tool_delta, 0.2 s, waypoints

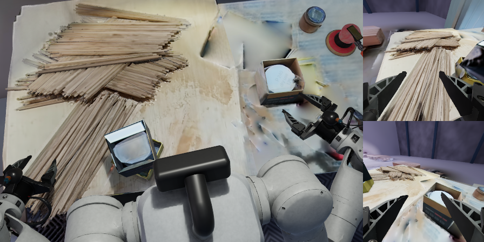R 354 913 345, -63 29 72, 75 -4 66, 82. L -427 931 167, 12 59 80, 99 0 -14, 82. Camera 1095, 0 95 30, 100 0 0

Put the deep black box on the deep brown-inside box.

R507477511517494495500
